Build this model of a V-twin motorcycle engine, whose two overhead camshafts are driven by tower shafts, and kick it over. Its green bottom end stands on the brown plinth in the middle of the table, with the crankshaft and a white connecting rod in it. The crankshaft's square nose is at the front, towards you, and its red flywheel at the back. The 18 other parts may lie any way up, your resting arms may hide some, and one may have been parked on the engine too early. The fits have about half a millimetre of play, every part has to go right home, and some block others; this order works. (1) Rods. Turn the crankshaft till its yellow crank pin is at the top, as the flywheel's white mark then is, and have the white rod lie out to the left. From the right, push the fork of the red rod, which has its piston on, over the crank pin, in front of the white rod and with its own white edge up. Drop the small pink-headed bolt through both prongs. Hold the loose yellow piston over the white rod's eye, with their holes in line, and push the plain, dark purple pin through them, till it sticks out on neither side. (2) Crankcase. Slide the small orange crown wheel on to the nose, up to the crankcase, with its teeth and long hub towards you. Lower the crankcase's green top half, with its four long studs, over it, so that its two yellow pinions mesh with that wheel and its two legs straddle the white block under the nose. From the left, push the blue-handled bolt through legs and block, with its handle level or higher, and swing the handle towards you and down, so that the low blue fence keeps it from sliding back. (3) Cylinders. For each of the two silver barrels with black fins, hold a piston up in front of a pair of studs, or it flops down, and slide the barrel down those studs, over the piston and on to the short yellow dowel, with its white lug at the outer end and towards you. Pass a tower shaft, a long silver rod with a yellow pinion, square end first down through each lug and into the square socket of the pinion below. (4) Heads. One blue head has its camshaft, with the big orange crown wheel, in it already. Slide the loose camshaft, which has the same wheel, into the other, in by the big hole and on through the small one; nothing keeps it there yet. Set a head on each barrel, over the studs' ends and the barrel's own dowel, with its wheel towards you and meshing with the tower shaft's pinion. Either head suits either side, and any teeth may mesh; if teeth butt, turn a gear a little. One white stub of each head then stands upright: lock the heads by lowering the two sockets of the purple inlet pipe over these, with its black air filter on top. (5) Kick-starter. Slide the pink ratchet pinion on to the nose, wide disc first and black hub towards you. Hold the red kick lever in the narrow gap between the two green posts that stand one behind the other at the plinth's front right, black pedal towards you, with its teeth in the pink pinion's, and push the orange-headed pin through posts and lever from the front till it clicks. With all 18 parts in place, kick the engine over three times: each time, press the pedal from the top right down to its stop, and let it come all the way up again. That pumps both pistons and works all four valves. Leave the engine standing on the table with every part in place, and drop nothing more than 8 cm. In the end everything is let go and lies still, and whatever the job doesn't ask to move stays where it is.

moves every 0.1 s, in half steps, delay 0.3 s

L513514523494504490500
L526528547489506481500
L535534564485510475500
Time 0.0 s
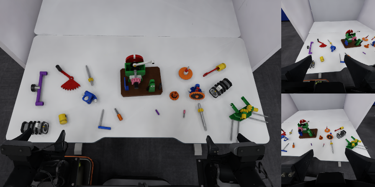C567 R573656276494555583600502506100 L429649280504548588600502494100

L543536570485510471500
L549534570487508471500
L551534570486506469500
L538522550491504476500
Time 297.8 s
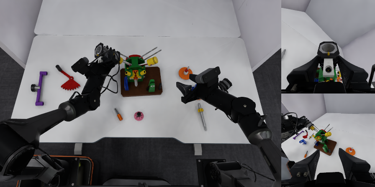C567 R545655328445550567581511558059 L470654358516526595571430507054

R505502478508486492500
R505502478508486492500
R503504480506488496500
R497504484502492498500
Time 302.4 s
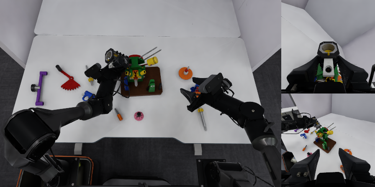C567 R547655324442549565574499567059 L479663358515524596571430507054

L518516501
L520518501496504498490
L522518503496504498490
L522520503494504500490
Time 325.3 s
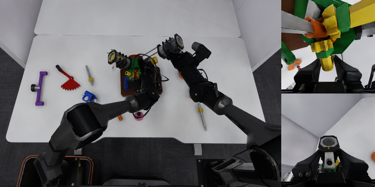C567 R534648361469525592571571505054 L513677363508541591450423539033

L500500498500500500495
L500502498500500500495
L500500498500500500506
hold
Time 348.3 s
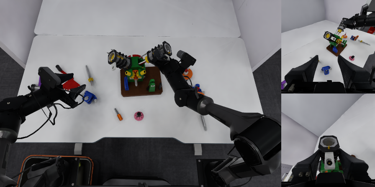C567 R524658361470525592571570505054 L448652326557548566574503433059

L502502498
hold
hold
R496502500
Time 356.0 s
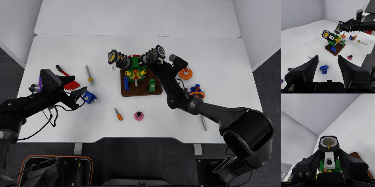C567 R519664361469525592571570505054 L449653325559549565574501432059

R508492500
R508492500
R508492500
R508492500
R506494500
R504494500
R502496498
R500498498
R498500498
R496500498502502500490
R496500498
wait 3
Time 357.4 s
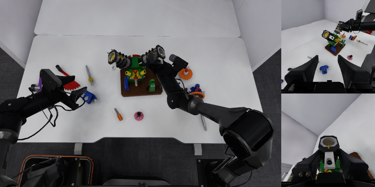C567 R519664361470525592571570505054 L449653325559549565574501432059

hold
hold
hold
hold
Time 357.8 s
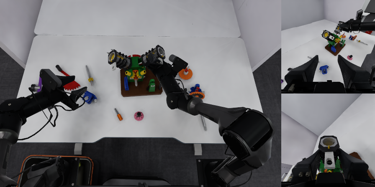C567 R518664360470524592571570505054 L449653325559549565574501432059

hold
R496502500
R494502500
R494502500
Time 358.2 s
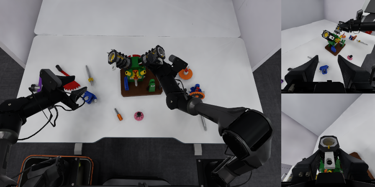C567 R518664360471524593572570505054 L449653325559549565574501432059

R494502500
R492504500
R492504498
R490506498
R488508501
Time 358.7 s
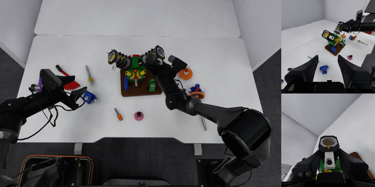C567 R518664360471524593572570505054 L449653325559549565574501432059

R488508501
R488508499
R490506498
R490506500
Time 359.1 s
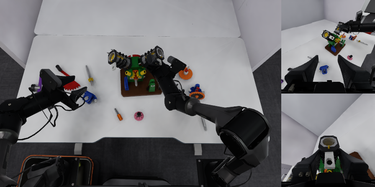C567 R517665360471524593572570505054 L449653325559549565574501432059

R490506498
R490508498
R490508498
R488508499
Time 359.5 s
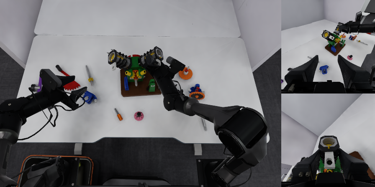C567 R516666360471523593572570505054 L449653325559549565574501432059

R486508499
R486510499
R484512499
R482514499
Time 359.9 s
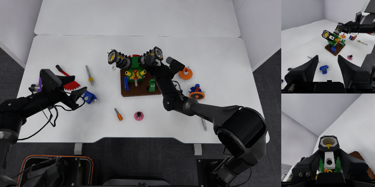C567 R516666360471523593571570505054 L449653325559549565574501432059

R480514499
R480516499
R478518499
R476520497
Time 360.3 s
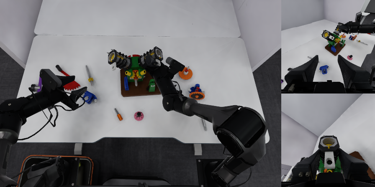C567 R516666360472522593571570505054 L449653325559549565574501432059

R474520497
R480516499
R484512499
R484512499
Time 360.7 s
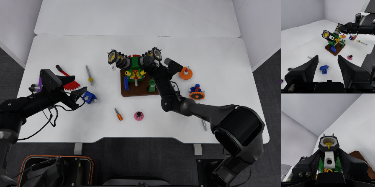C567 R515667360472522593571570505054 L449653325559549565574501432059

R484512499
R484512499
R486512499
R486512499
R486512499
R484512497
R492506498498498500490
R498500500500500500490
R498502500500500500523
R496502500500500500523
R498502500500500500519
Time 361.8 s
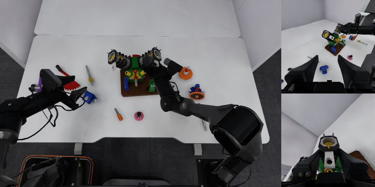C567 R515667360472522593571570505054 L449653325559549565574501432059

R504498504
R508496506
R510496506
R508496506
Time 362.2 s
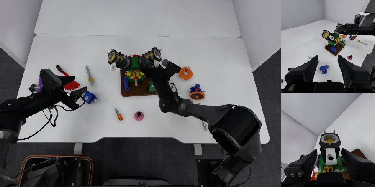C567 R513668359471523593572570505075 L449653325559549565574501432059

R508496506
R506496504
R506496504
R504496504
R502496502
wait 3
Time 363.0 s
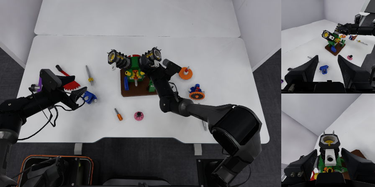C567 R514668360472523593572570505075 L449653325559549565574501432059

R505494482 L494512510488490505500
R512492463 L489526521474482509500
R522476449496496494500 L481536531467474514500
R525466441493492488500 L476540537465470518500
R529454441489484477500 L476540537467470518500
R533454440484478469500 L476538537469470518500
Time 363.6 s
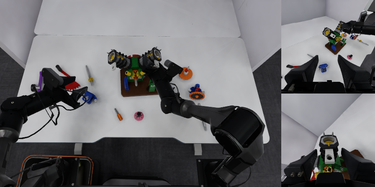C567 R516666356473522594572570504075 L448657327553557562578495438059

R526470453485480473500 L479528531479476515500
R534484454486480469484 L480530535479476517475
R540492454488478463484 L482534539477472519475
R544496450490472458492 L482540545473468519487
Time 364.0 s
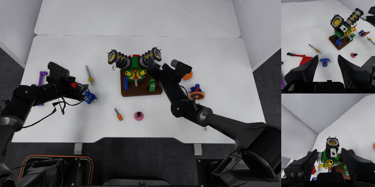C567 R521655348468529590579561508075 L446665331539573555587490452059

R542498450494468458500 L482540547475464521500
R542502448496464460500 L488542547479464523500
R541502446498460460500 L494542548481462523500
R543506444498458462500 L502546548485462523500
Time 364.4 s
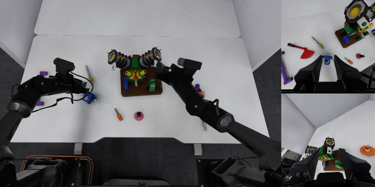C567 R529651343464539585588544517060 L444673336524586545594491467035

R543510442500458462500 L506550546487462523500
R539516440504456462500 L512558539489460525500
R531518444506458468500 L516558535493462524500
R516516457505468480500 L511538527499474518500
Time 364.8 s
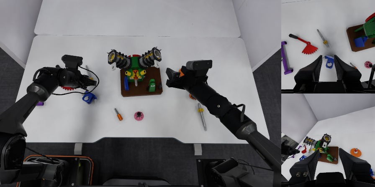C567 R538650336457546578590525535060 L444684342504594535599501488035

R510518461505472486500 L511530525503478514500
R510520465506474490500 L509526526505482514500
R510522467506474490500 L511526525507482514500
R505518470506476492500 L511520523507484512500
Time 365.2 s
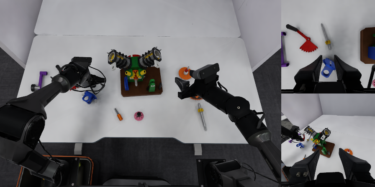C567 R544651330451549572585509551060 L445694345487595528599512506035

R497514474502482496500 L509510520506490508500
R495510478502486500500 L509504520508490508500
R495510480500488500500 L507502520510490508500
R495510480500490502500 L507504520512488509500
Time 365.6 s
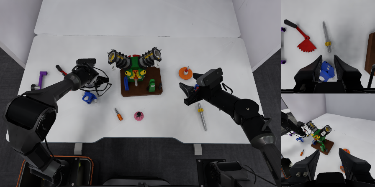C567 R547653327448550569580501560060 L446700347478594527597518516035

R495508482500490502500 L507504520512488509500
R495508482500490502500 L507504520510490510500
R493508482498490502500 L507500520510492508500
R491506484498492502500 L507494518510492510500
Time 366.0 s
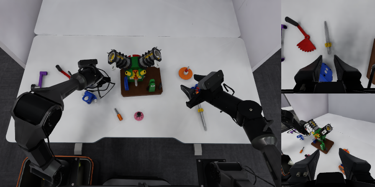C567 R548654326446549568578498563060 L446702348472592527595522524035

R489506485496494504500 L507490516512490509500
R489506486496494504500 L507488514510494508500
R489506486496494504500 L507486512508498504500
R487504487496494504500 L507486512506502502500
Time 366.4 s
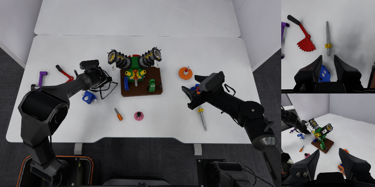C567 R549654326445549568577496564060 L446704349465590528592526531035

R490504490496496504500 L507488512506502502500
R494502494 L507488514506502502500
R496500496 L507488514506504502500
L506490510506504500500
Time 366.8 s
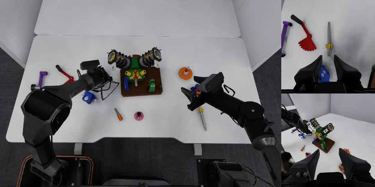C567 R548655325443549566575498566060 L446704349464589528590527533035

L504494506
L504496504
L502496502
L502498502
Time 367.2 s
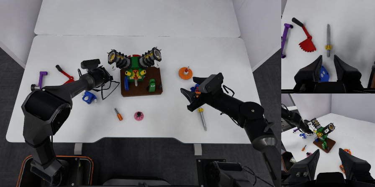C567 R548655324443549566575499566060 L447703350463588530591527533035

L502498502
hold
hold
hold
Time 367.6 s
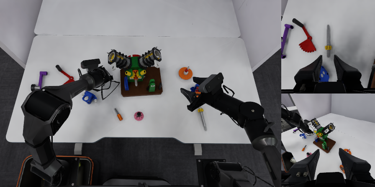C567 R548655324443549566575499566060 L447702351463588531591526533035

hold
hold
hold
hold
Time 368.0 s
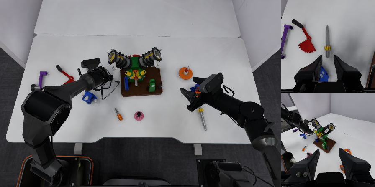C567 R548655324443549566575499566060 L447702351464588531591525533035

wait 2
L496510504
L492518506
L490522508
L488524507
L488524505
L488524505
L490522502
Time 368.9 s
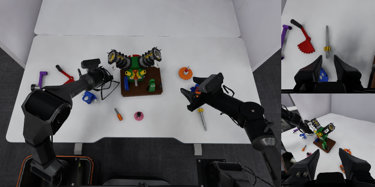C567 R548655324443549566575499566060 L447704352465588532591525532035

L490522502
L488522505
L490518502
L492514500
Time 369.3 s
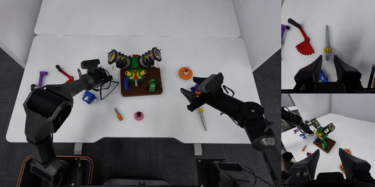C567 R548655324443549566575499566060 L446706353464588532591525532035

L494510500
L496510498
L496510498
L496506498
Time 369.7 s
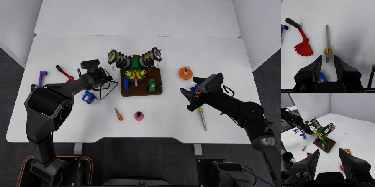C567 R548655324443549566575499566060 L445707353465588532591525532035

L498504500
hold
hold
L500500500500498502465
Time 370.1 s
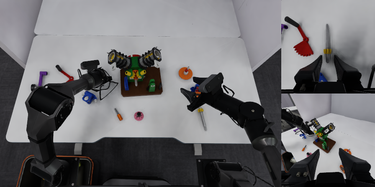C567 R548655324443549566575499566060 L445709353464588531591526532035

L500498502500498502465
L500498500500500500480
L500498500500500500491
L502498502500500500491
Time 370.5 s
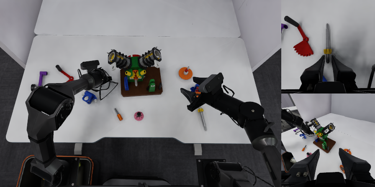C567 R548655324443549566575499566060 L445709353464588531591526533010

L500498500500500500491
L500498500
L500498502
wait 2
L500474502
L502450502500502500491
L492428508500516508491
L485414515501528514491
L479410519499538520491
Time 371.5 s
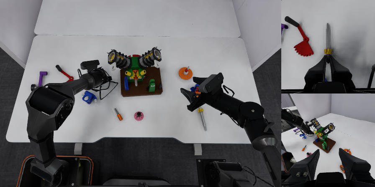C567 R548655324443549566575499566060 L445707353464588531591526532010

L473408519499542522491
L475410519497544522491
L479412517495544522491
L489422513495544522491
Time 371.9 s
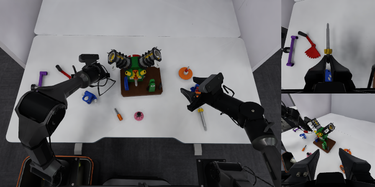C567 R548655324443549566575499566060 L443694355463585537593534515010

L494430506493544520491
L504440502491544518491
L510444500489544519491
L514452495489542517491
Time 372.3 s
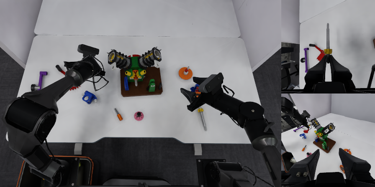C567 R548655324443549566575499566060 L441682357463582543588546490010

L518456493489542515491
L523462489489542515491
L527464487489544515491
L529466485489546515491
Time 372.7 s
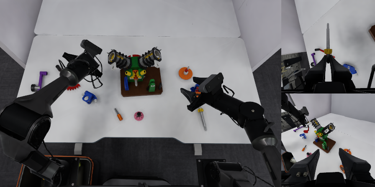C567 R548655324443549566575499566060 L441675357465582546578553466010

L529468483487546515491
L527470481487546515491
L527470479487546517491
L523470479489546517491
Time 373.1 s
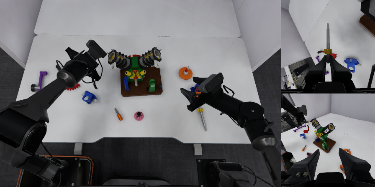C567 R548655324443549566575499566060 L445670354469582547562555444010

L521470477489546517491
L515470477489544517491
L511470475489544517491
L507468474489546517491
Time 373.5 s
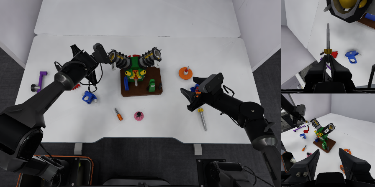C567 R548655324443549566575499566060 L448666350473583548539555426010

L505464474489546519491
L501460476491546518491
L497458476493544518491
L497448482497546518491
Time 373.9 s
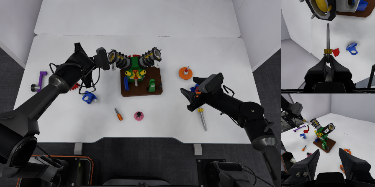C567 R548655324443549566575499566060 L448661347476584548514552416010

L495442486499546518491
L500432492503544518491
L502426498507544518491
L510432504509538514491
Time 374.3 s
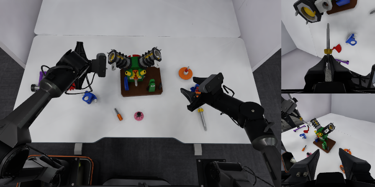C567 R548655324443549566575499566060 L447655343480584551486549414010

L520440507510534510491
L526452507510526506491
L528460507508522504491
L530472505506516500491
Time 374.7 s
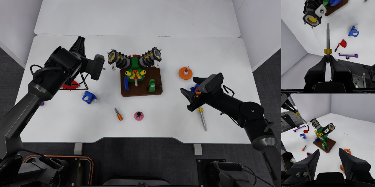C567 R548655324443549566575499566060 L448644343484580557463549421010

L528482503506512500491
L524496501504506498491
L522504501
L518506503
